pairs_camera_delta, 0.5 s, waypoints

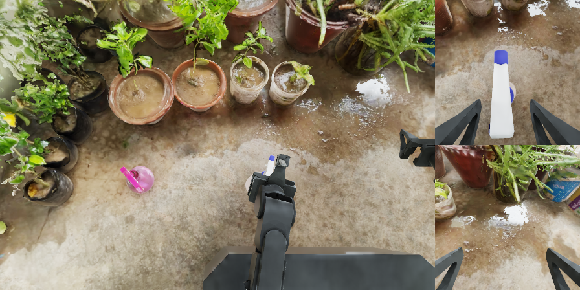R 545 -29 691, 8 -66 75, 99 0 -10, 99. L 141 93 713, 11 -30 95, 97 23 -4, 59. Base. Camera 950, 3 -28 -96

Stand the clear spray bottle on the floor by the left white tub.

R: grip=-1 | L: position x=-1 y=-2 z=+1 rotation rx=+0.0 ry=-0.1 rz=-0.2 grip=-44 | base forward=+0 left=+0 turn_left=+0.0
